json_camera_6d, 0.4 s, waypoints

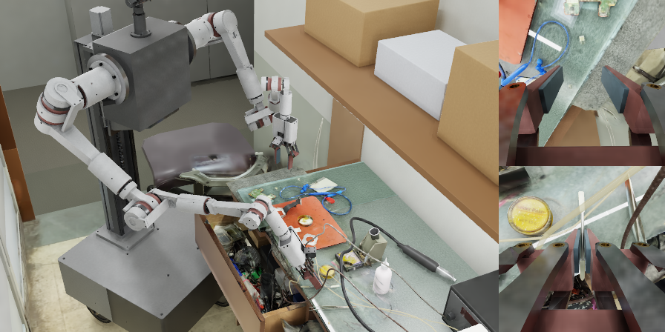R 200 346 1747, 52 77 37, -9 48 -87, 5. L 125 -11 2139, 1 82 57, -77 -36 53, 48. Camera 1292, 0 -83 -56
{"right": {"position": [0.200, 0.346, 1.747], "rotation": [0.852, -0.416, -0.317, -0.089, 0.482, -0.872], "gripper": 0.005}, "left": {"position": [0.125, -0.011, 2.139], "rotation": [-0.643, 0.439, -0.627, -0.766, -0.360, 0.533], "gripper": 0.048}}

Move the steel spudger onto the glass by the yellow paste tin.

{"right": {"position": [0.207, 0.347, 1.750], "rotation": [0.854, -0.417, -0.310, -0.087, 0.474, -0.876], "gripper": 0.000}, "left": {"position": [0.121, -0.009, 2.136], "rotation": [-0.642, 0.441, -0.628, -0.767, -0.361, 0.531], "gripper": 0.049}}
